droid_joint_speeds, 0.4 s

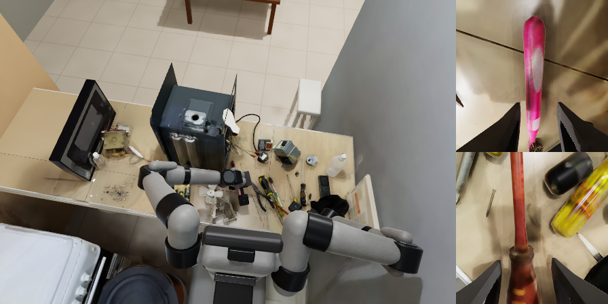R joints -48 91 -94 -126 31 31 -8, 192 -289 25, 11 13 -99, 81 -58 1, 44. L joints -54 33 -89 -108 -54 11 -68, 360 12 20, 23 8 -97, -31 95 1, 32. Camera -123 33 1242, 46 3 -89, 9 -100 2

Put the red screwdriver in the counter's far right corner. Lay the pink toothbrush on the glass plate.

[0.03, -0.05, 0.01, 0.04, -0.01, 0.00, 0.01, 0.69, 0.01, 0.00, -0.01, 0.01, -0.04, 0.01, 0.02, 0.81]
